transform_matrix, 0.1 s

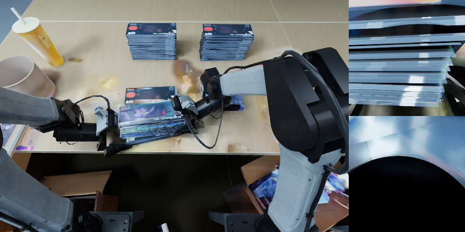R 309 13 25, -25 83 -51, 96 28 -2, 75. L 273 176 20, 18 -86 -48, -97 -23 4, 98. Camera 61 10 544, 47 1 -88, 1 -100 0
right matrix: -0.124 0.960 -0.250 0.309 0.491 0.278 0.826 0.013 0.863 -0.020 -0.505 0.025; gripper: 0.075
left matrix: 0.147 -0.972 0.185 0.273 -0.462 -0.233 -0.856 0.176 0.875 0.041 -0.483 0.020; gripper: 0.098

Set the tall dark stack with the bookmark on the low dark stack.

right matrix: -0.126 0.960 -0.251 0.311 0.492 0.280 0.824 0.014 0.862 -0.020 -0.507 0.024; gripper: 0.049
left matrix: 0.127 -0.972 0.195 0.276 -0.452 -0.232 -0.861 0.175 0.883 0.021 -0.469 0.026
